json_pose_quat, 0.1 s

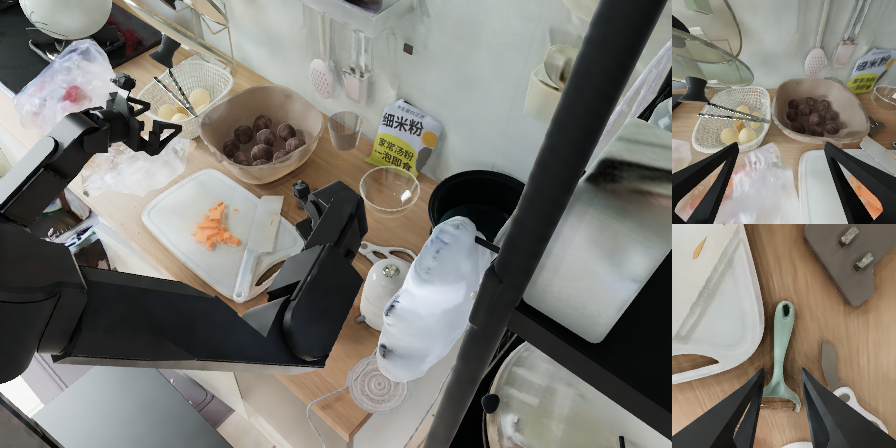R 504 -152 18, 5 17 -98, 97 -24 1, 41. L 444 236 166, 93 1 -38, 1 -100 -1, 99. Camera 13 -628 940, 47 42 -78, 67 -74 0
{"right": {"position": [0.504, -0.152, 0.018], "rotation": [0.051, -0.785, -0.613, -0.072], "gripper": 0.041}, "left": {"position": [0.444, 0.236, 0.166], "rotation": [0.005, -0.830, 0.000, -0.557], "gripper": 0.099}}

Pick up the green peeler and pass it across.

{"right": {"position": [0.503, -0.144, 0.016], "rotation": [0.055, -0.781, -0.618, -0.071], "gripper": 0.043}}
